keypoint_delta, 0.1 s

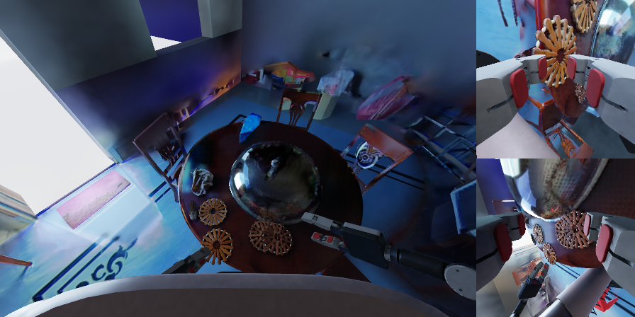R 332 756 256, -57 64 51, 46 77 -45, 106. L -152 901 170, 51 64 58, 44 -77 46, 41. Base. Camera 950, 0 75 66, 100 -1 0

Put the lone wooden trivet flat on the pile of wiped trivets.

R500500500 L494511489503491507498504500 B500500500
